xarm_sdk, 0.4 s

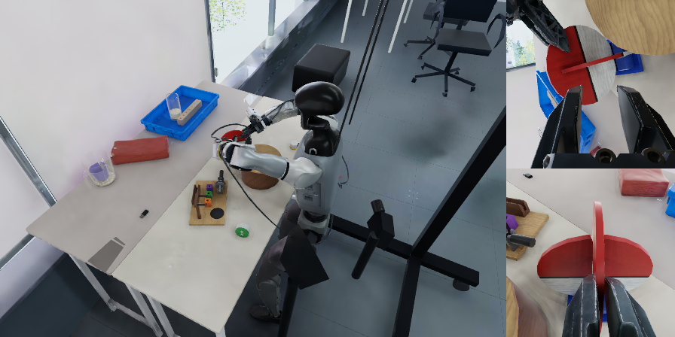R 336 -151 118, 68 57 -46, 63 -78 -3, 5. L 310 -29 151, 17 -78 -61, -14 59 -80, 25. Camera -102 813 966, 26 -66 -70, -93 -38 1
right.set_servo_cartesian([336.0, -150.7, 117.6, -176.7, -62.7, 36.0])
right.set_gripper_position(51)
left.set_servo_cartesian([309.6, -28.7, 151.1, -127.3, -0.7, -167.3])
left.set_gripper_position(259)

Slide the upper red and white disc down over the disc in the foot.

right.set_servo_cartesian([335.1, -150.8, 104.9, -176.3, -62.7, 35.9])
right.set_gripper_position(0)
left.set_servo_cartesian([309.6, -28.7, 150.9, -127.3, -0.7, -167.3])
left.set_gripper_position(264)
